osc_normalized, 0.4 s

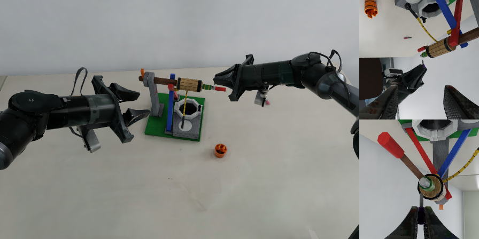R 471 -112 214, 40 76 -51, -89 46 -2, 8. L 338 103 280, 46 -71 -53, 88 45 16, 48. Camera -2 27 714, 56 -3 -83, -5 -100 0

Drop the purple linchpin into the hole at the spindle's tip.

[-0.001, 0.003, -0.003, 0.000, 0.000, 0.000, 1.00, 0.000, 0.000, 0.000, 0.000, 0.000, 0.000, 0.04]
